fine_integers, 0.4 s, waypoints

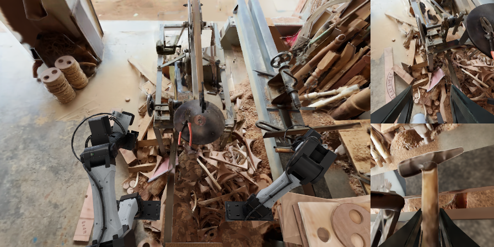R 295 -603 -58, 21 -58 -78, -95 6 -30, 21. L 259 258 228, 67 -19 -72, -26 -97 1, 50. Camera -89 41 923, 49 0 -87, 1 -100 1
29531,-60348,-5845,17965,-21055,9013,2136,25868,25841,22783,27913,-3623,11343,4963

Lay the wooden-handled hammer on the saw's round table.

29182,-55441,-1476,20343,-19517,9415,0,25877,25820,22785,27904,-3606,11344,4990
